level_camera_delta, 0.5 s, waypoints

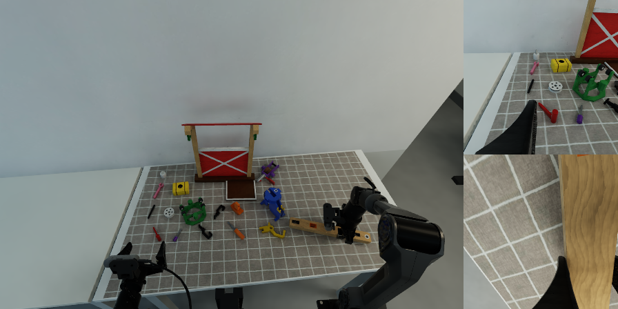R 400 852 375, -1 100 0, 22 1 97, 36. L -270 740 277, 1 28 96, 100 -7 1, 100. Camera 889, 0 75 67, 100 0 0

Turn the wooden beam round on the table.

R500518501501500497464 L500500500
